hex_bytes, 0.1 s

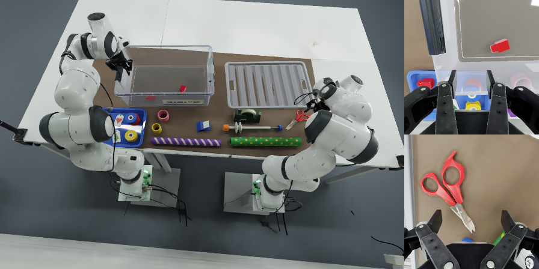R 662 1098 579, -21 98 -7, 31 -1 -95, 88. L -421 920 764, 0 100 -1, 100 0 -1, 44. Camera 1171, 1 92 39, 100 -1 0

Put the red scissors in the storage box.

7EF78A82C7CF80571B00F800800800800800800804
